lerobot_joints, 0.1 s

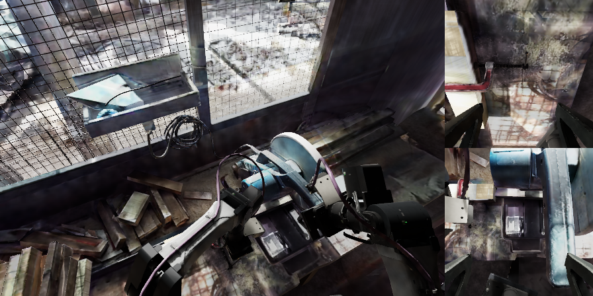R joints 0 61 92 -89 -11 -17, 197 -197 346, 53 19 -82, 34 -94 0, 89. L joints -46 96 84 -79 -1 24, 210 21 162, 0 3 -100, -93 -35 -1, 71. Camera -90 59 908, 70 -4 -71, -9 -100 -3
{"right_j1.pos": 0.0, "right_j2.pos": 60.8, "right_j3.pos": 92.2, "right_j4.pos": -88.6, "right_j5.pos": -11.2, "right_j6.pos": -16.5, "right_grip.pos": 99, "left_j1.pos": -45.7, "left_j2.pos": 96.3, "left_j3.pos": 83.7, "left_j4.pos": -78.5, "left_j5.pos": -1.2, "left_j6.pos": 23.5, "left_grip.pos": 79}

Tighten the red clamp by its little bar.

{"right_j1.pos": 0.0, "right_j2.pos": 60.8, "right_j3.pos": 92.2, "right_j4.pos": -88.6, "right_j5.pos": -11.2, "right_j6.pos": -16.5, "right_grip.pos": 100, "left_j1.pos": -45.7, "left_j2.pos": 95.8, "left_j3.pos": 83.4, "left_j4.pos": -78.4, "left_j5.pos": -0.3, "left_j6.pos": 24.3, "left_grip.pos": 80}
